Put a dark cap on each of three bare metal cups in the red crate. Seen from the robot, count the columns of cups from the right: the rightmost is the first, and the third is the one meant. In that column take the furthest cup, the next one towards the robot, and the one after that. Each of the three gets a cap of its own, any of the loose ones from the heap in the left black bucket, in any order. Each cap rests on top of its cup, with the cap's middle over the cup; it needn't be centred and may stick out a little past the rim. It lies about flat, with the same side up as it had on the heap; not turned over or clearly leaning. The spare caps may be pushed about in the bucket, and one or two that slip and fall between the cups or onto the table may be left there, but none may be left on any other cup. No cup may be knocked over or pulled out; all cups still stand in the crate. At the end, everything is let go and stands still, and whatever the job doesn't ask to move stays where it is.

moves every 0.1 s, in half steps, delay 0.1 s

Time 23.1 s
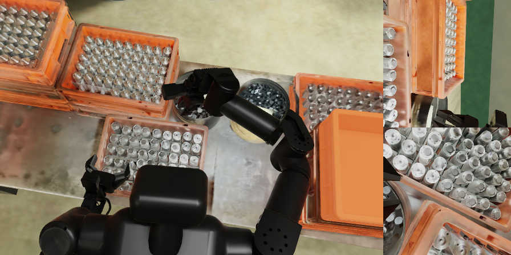C570 R494777366464593489469500595025e571720310 L437770322522526594597499478107e412728189

R517526568499514504500
R510516543498508502500
R500532528498508502500
R492552527499508504500
R494564527499508504500
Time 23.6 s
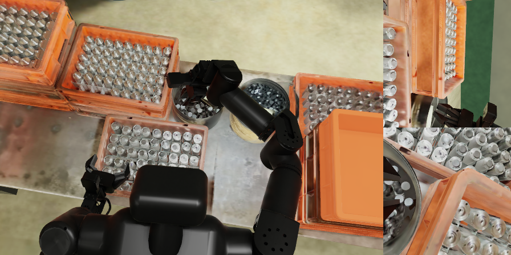C570 R496784378461592491477499597025e564721311 L437770322522526594597499478107e412728189

R497544519498506502500
R491536507498504502500
R488536504
R490536499498504500500
R492530499
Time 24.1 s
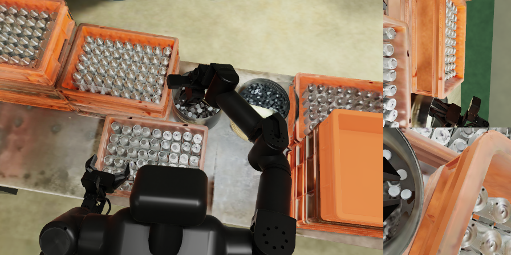C570 R495795382459591492481500598025e556725312 L437770322522526594597499478107e412728189

R492524499
R494518499
R494516501500502502500
R494514501
R496514499
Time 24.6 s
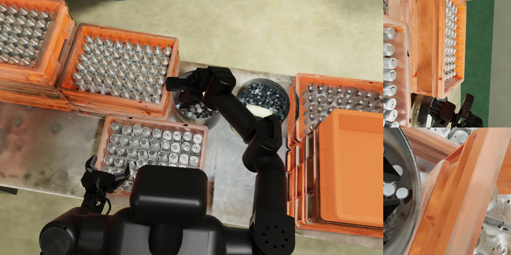C570 R493801382459591493483500599025e552727311 L437770322522526594597499478107e412728189

R494512499
R496510501
R498504500
hold
hold
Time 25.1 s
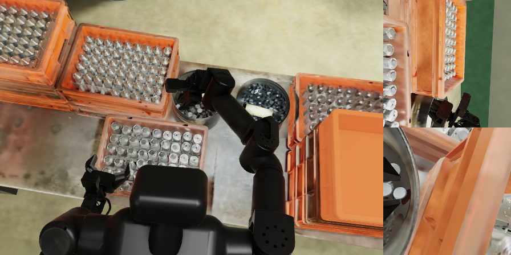C570 R493803382458591493483500599025e550727311 L437770322522526594597499478107e412728189

hold
R500504498
R500508498
R500510498
R500510498
R500510498
R500510500
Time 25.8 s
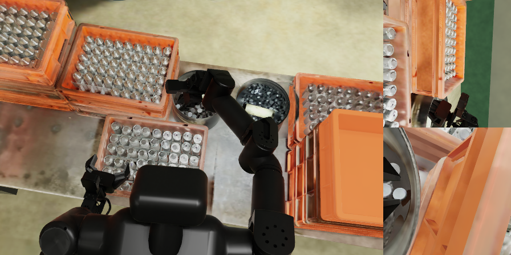C570 R493805382458591493483500599025e549728311 L437770322522526594597499478107e412728189

R500508500
R498508500
R500510498
R500500500
hold
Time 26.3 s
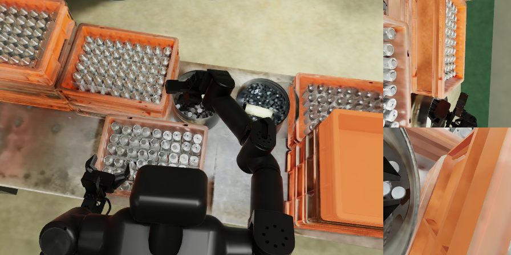C570 R492806382458590493483499599025e548728311 L437770322522526594597499478107e412728189

R500500500
hold
hold
hold
hold
R500500500500500500475
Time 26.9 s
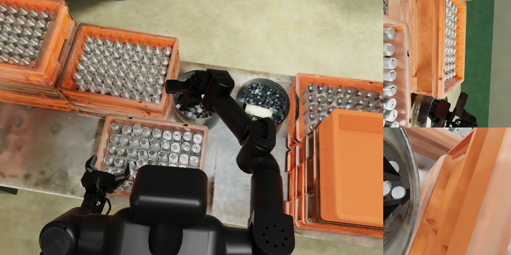C570 R492806382458590493483500599025e548728311 L437770322522526594597499478107e412728189

R500498500500500500475
R500500500500500500484
R500500500500500500484
R500500500500500500484
hold
R508476499502496500490
R516450498502492500490
R525416493502482498490
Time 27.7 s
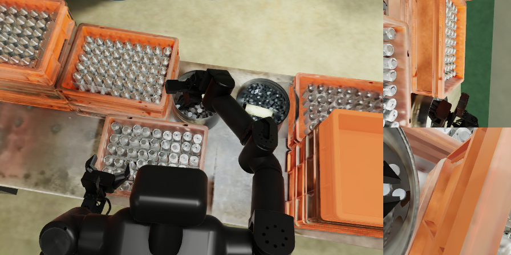C570 R493803381459591492481500598017e551727311 L437770322522526594597499478107e412728189

R524394487504474497490
R517390474506466497490
R508396456505464495490
R490432445505466495490
R479464438505470495490
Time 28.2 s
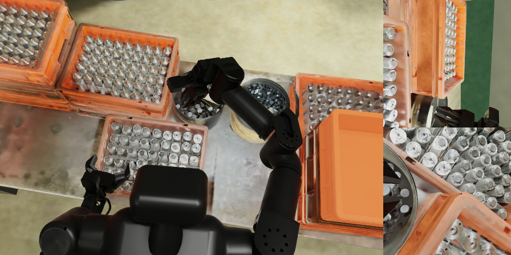C570 R497780373465592484457499590017e564720312 L437770322522526594597499478107e412728189

R477484438503474495490
R476508445502476498490
R477530447502474498490
R476542445501474496490
R477548453502476498490
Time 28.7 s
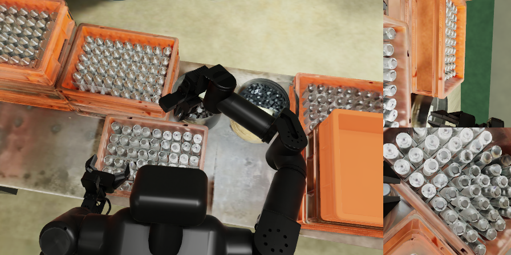C570 R491780359472594479437499577017e567720311 L437770322522526594597499478107e412728189

R480558458502476498490
R487562463501478496490
R491542475500486498490
R494536485500492500490
R497536490500494500490
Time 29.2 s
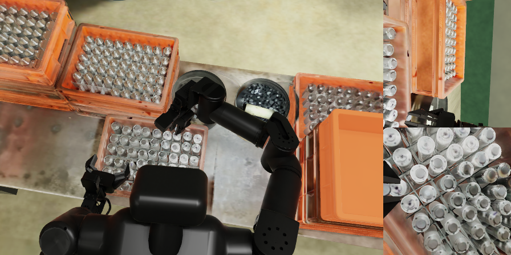C570 R488792351478595476424499565017e564725310 L437770322522526594597499478107e412728189

R496536486500492498490
R497528490500494500490
R497522492
R499518494500498500490
R499516494
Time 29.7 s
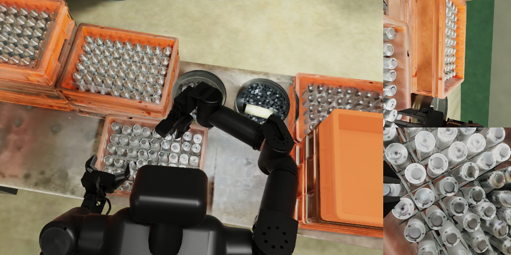C570 R487800349480595476421499562017e562727309 L437770322522526594597499478107e412728189

R497514494500496500490
R497514496
R497514496500496500490
R499510496
R498504498
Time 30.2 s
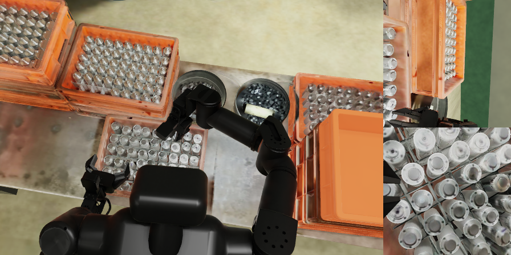C570 R487803348481595475420500560017e561728309 L437770322522526594597499478107e412728189

hold
hold
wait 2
R500498500500500500514
R500498500500500500511
R500484500500500500509
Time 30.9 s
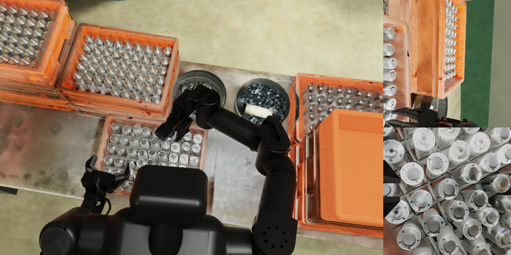C570 R487803347481595475420500559022e561728309 L437770322522526594597499478107e412728189

R500468500
R500436502
R500416502
R499414504
R499422504
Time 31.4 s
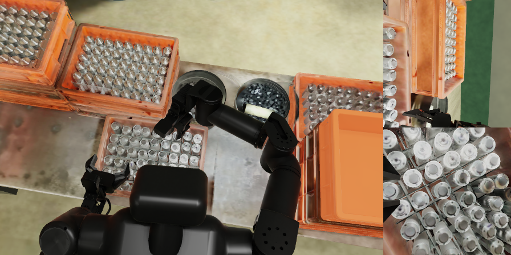C570 R487791347482595474419500559027e564724310 L437770322522526594597499478107e412728189

R501454504
R501482504
hold
hold
hold
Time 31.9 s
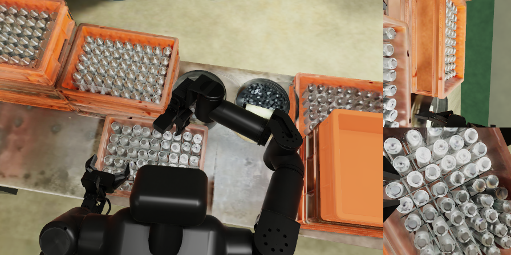C570 R487784347481595475419500559027e566721311 L437770322522526594597499478107e412728189

hold
hold
hold
hold
hold
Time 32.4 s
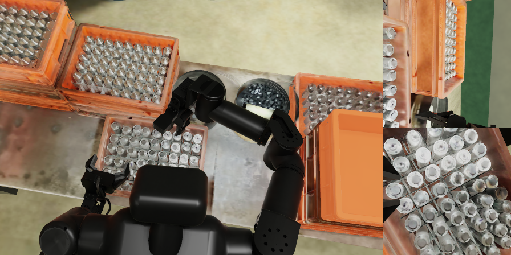C570 R487783347481595475419500559027e566721311 L437770322522526594597499478107e412728189

hold
hold
hold
hold
hold
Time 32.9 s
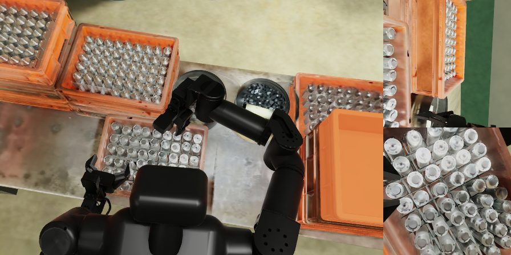C570 R487783347481595475419500559027e566721311 L437770322522526594597499478107e412728189

done
